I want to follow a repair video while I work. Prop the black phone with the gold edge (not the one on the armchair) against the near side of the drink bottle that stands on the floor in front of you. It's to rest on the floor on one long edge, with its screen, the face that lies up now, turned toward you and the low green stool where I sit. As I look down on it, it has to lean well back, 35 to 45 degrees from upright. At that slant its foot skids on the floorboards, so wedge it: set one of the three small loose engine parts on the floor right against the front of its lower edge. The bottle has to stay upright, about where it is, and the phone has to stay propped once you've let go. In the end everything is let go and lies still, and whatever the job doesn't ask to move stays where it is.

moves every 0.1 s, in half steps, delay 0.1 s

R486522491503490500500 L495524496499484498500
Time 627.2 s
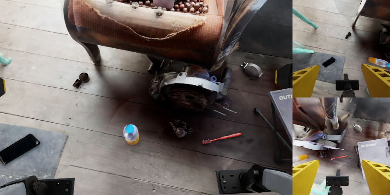C569 R606608308497589545600502503093 L399606299497588548600502504093

R472544478504482502500 L487548492498468497500
R459556468507474503500 L482566489499454496500
R449544470516468501500 L480560490505446496500
R446538477521464502500 L479550495509442499500
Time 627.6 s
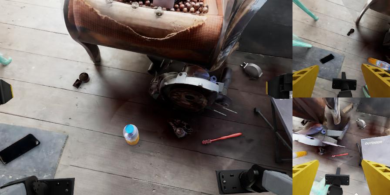C569 R603619302493591541599503510093 L397617296492591541598500520093

R446540480521464502500 L476550498510440500500
R447544482520464503500 L474552499510438500500
R445544483521462505500 L473556497510438500500
R447544484521462505500 L473554497510438500500
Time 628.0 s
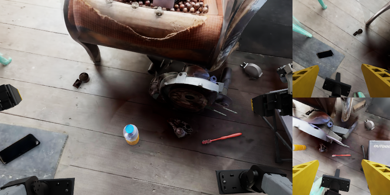C569 R596629297486589543597503525093 L395629294483592536589499545093

R447544484521462505500 L473552497510438500500
R445544486519462506500 L475554496510438500500
R445546486519462506500 L475556496510438500500
R445548488519462506500 L476558495508438501500
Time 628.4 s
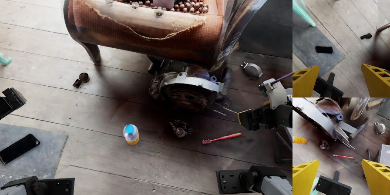C569 R589640292477587543591504540093 L392640292475592529573499568093

R443548489519464506500 L475560496507438500500
R444548494519464509500 L475564496506438501500
R445548496519464509500 L475570493503438500500
R447550499520464510500 L474570492503438500500
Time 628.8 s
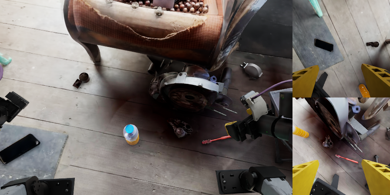C569 R581653288468586541583504556093 L389652290469593520548498588093

R443550499520464510500 L473568490503438500500
R442548502520464510500 L472570488503438500500
R442546505521462512500 L472570488501438502500
R444548508521464512500 L469572485501436502500
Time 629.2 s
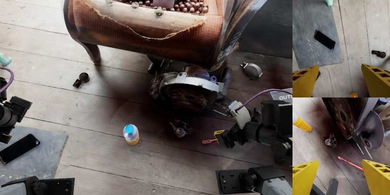C569 R575664285461584538574504567093 L387663289468594511527498596093

R443552509518464511500 L470570482501436502500
R442552512518464511500 L470572480501436502500
R442552515519466513500 L470574480500436503500
R441550521522468514500 L469580478498438501500
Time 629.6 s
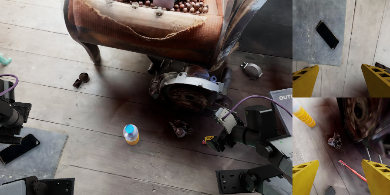C569 R568678283453583531562506578093 L383676287468595500495499600093

R440546523522470514500 L470582475498438501500
R441538531523474515500 L470584475498440501500
R444530536523476515500 L472584476498446501500
R450518534523480515500 L476572478500454503500
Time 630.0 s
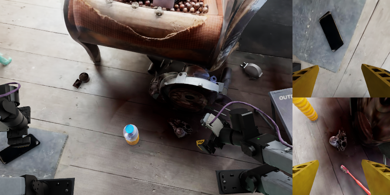C569 R563688284449582527554506584093 L379688285471595491471500596093

R455508533523482515500 L482562479500462503500
R461502528521486515500 L486550481500470503500
R468502521515488511500 L488544479498476501500
R472500513513488511500 L490540475497480500500
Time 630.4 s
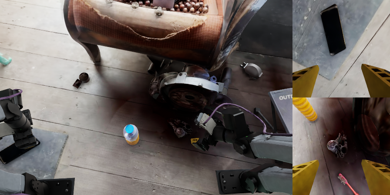C569 R559692287446579529551503586093 L377697285471595489458498591093

R474500509509488509500 L492534476496482498500
R477500506509490509500 L495530476494484499500
R478500504507490507500 L500526476493486497500
R479498505507490507500 L501524474493488497500
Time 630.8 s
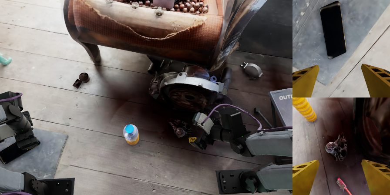C569 R557694289444577530549501587093 L375701284472595488452496588093

R481500501505490506500 L500524473493488497500
R484502502505490506500 L500526473492488496500
R484498502505490506500 L502520472492490496500
R484494502505490506500 L506514474492492496500
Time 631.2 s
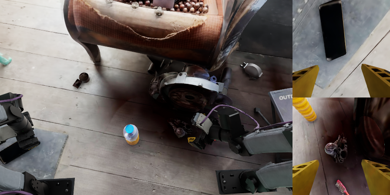C569 R557695289444577530548501588093 L374704284472595488450496586093

R484492502505492506500 L507508475492492496500
R486492501504492505500 L508508474492494496500
R484492499502492506500 L508508474492494496500
R486494498502492506500 L508508474491494494500
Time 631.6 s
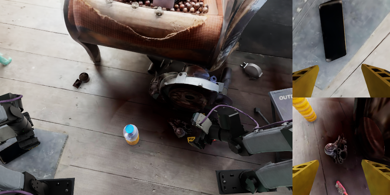C569 R557695289444577531548500588093 L374704284472595489449495586093

R487494499502492506500 L510508473491494494500
R487494499502492506500 L510508473489494495500
R487494499502492506500 L510508473489494495500
R487494499502492506500 L510508473489494495500
R487492499502492506500 L510508473491496494500
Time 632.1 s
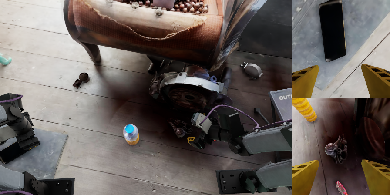C569 R556695289443577530547501588093 L374704284472595489449495586093

R488494501504494505500 L510508473489496495500
R490494503502496503500 L510508473489496495500
R491494501502496503500 L510508473489496495500
R491494501 L510508473489496495500
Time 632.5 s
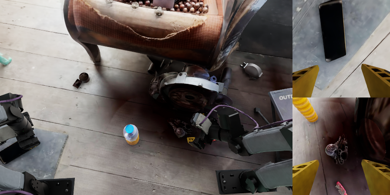C569 R556695289443576530547501588093 L374704284472595488448495586093

R491496501 L510508473489496495500
R491494501 L508508474491496494500
R491494501 L508504477492496496500
R491494501 L506502478492498496500
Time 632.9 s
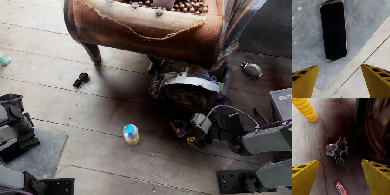C569 R556695289443576530547501588093 L374705283472595487448496585093

R491494501 L508502480492498496500
R491494501 L509502481492498496500
R491494501 L509502481492498496500
R494496502 L507502483492498496500
R495496504 L507500483492500496500
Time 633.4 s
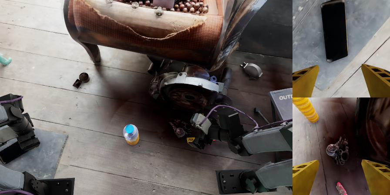C569 R555695288442576529546501589093 L374705283472595487447496585093

R497496502 L507500483492500496500
R498498504 L507500483493500497500
R498498504 L507500483493500497500
R486520505503496500500 L498514477492496496500
R475538506 L487526472493492497500
R477538506 L487526475495494496500
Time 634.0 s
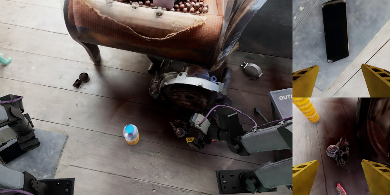C569 R554698287441577526543502590093 L374706281474595484445499584093

R477528519507500503500 L487526485499496498500
R476518532511504505500 L488524497
R477522529510506503500 L487526499
R486516522506506501500 L489520498
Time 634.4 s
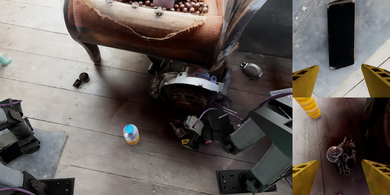C569 R549704288439576524540503592093 L372711278475595482442501582093

R492512520504508499500 L490516500
R495512524506510498500 L491514501501502502500
R496518518503508498500 L494514499
R498520514502508496500 L494514499
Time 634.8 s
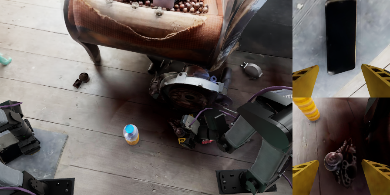C569 R547706289438575525539502592093 L371713278475595482442500581093

R499518516502508496500 L492512499
R498518514502508496500 L492514499
R501516512502510496500 L492510499
R506512508502510496500 L494506499
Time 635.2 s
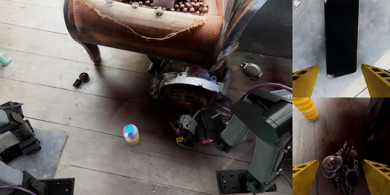C569 R545707290438574525539502592093 L371715277475595482441500581093

R509508509502510496500 L496502501
R510506510502508496500 L496502501
R512508506499508496500 L496502498
R512508506499508496500 L496502498
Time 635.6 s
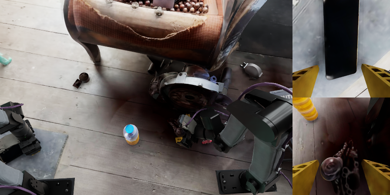C569 R545707291438574526540501592093 L370715278475595482441499581093

R512508506499508496500 L496502498
R512508506499508496500 L496502498
R512508506499508496500 L498502497
R512508506499508496500
R511508505499508496500
R508506504500506497500
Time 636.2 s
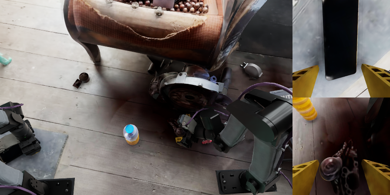C569 R545708291439575527541501591093 L370715278475595482442499581093

R504504502
R504502502
hold
hold
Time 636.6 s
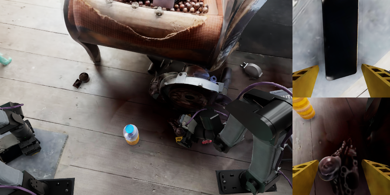C569 R546708291440575527542501591093 L370715278475595483443500582093

hold
hold
hold
hold
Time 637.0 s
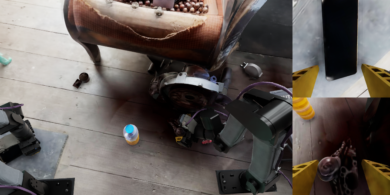C569 R546708292440575528542500591093 L370715278475595483443500582093

hold
R502500496
R502500496
R502502496
R502500496
R502500496
R502500496499500498460 L499500498500500500460
R502500496499500498460 L498500501500500500460
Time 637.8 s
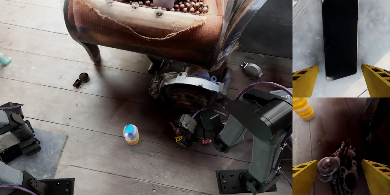C569 R546708292440575528543500590075 L370715278475595483443500582074

R502500496499500498460 L498500501500500500460
R502500496499500498460 L500500500500500500460
R502500496499500498460 L500498500500500500460
R503500498 L500498500500500500460
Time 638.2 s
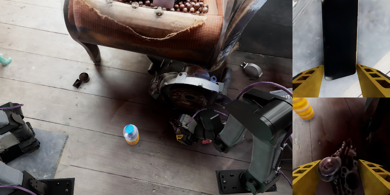C569 R546708292440575528543500590075 L370715277474595483443500582069

R503500498
R503500498
hold
R503500498
R503500498
R503502498
R503500498
hold
R502500496
hold
R502500496
hold
R503500498
R502486499 L500472500
R502472499 L500444500
R498462494 L508426501497510500490
R489452495 L514420502496518501490
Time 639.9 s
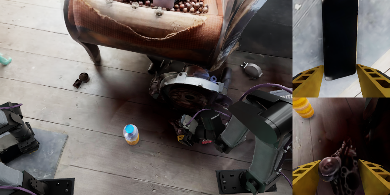C569 R548707290443578527544501590075 L370710278474595483443499582069

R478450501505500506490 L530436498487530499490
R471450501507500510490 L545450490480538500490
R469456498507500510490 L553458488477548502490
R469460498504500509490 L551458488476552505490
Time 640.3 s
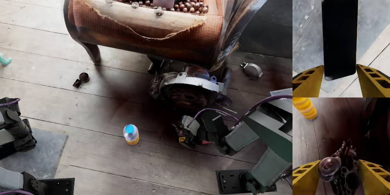C569 R548703287445579527545501589075 L375703278472595484457503590069

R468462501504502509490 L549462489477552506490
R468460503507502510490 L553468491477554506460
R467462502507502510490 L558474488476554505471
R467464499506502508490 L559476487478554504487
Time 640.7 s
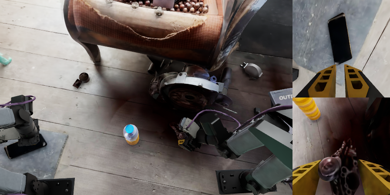C569 R546701284446580526546502589075 L384699278465592484483511598000

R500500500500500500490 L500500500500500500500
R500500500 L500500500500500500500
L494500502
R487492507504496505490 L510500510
